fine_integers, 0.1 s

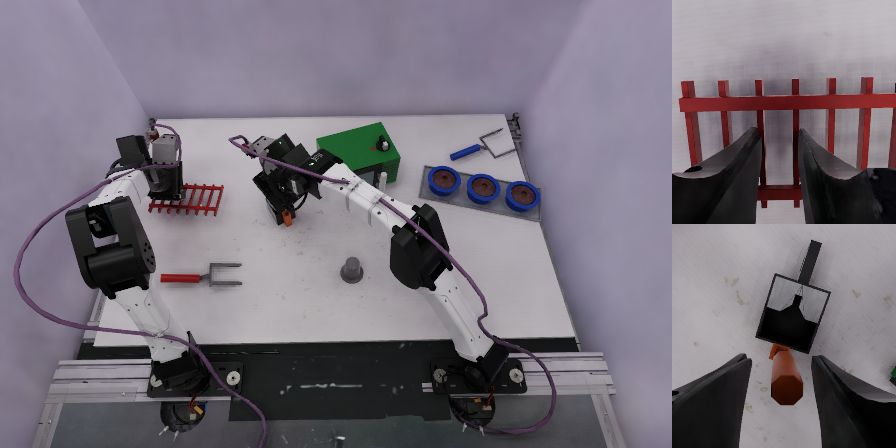R 402 130 112, 43 46 -78, 73 -68 0, 44. L 459 415 59, 61 -7 -79, -9 -100 1, 29. Camera -168 3 941, 51 0 -86, -1 -100 0
40238,13032,11214,-25059,-10945,-8871,4446,45933,41544,5864,29280,-1262,10111,2867

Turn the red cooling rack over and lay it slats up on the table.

38540,10495,14062,-25175,-10310,-8162,4432,45073,39696,10447,28427,-3263,12651,0
